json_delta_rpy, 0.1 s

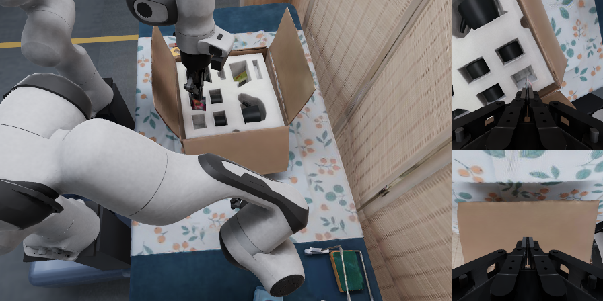R 526 -207 162, -9 82 -56, -100 -9 3, 1. L 406 23 287, -5 -17 -98, -37 -91 18, 2. Camera 440 -503 971, 4 45 -89, 100 -8 0

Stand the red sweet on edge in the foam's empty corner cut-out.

{"right": {"position": {"x": 0.8, "y": 2.7, "z": -11.2}, "grip": 0.00}, "left": {"position": {"x": -0.8, "y": -0.5, "z": -3.5}, "rotation": {"roll": 1.0, "pitch": -0.4, "yaw": -1.3}, "grip": 0.00}}
